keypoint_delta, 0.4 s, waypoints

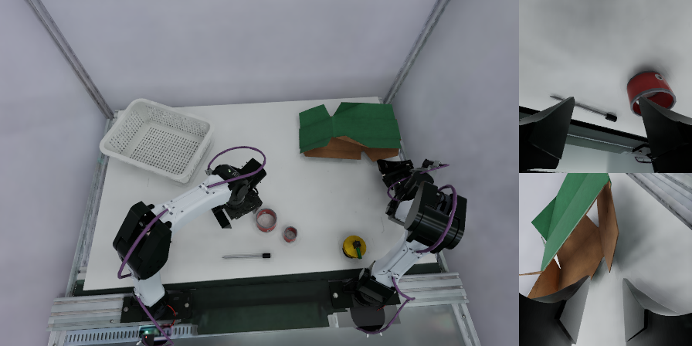R 444 902 523, 9 26 96, 61 74 -26, 45. L -61 888 325, -8 98 15, 83 -2 56, 88. Camera 959, 0 88 48, 100 0 0

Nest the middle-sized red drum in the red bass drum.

R500500500497496502503503499 L555491505526500479493499526
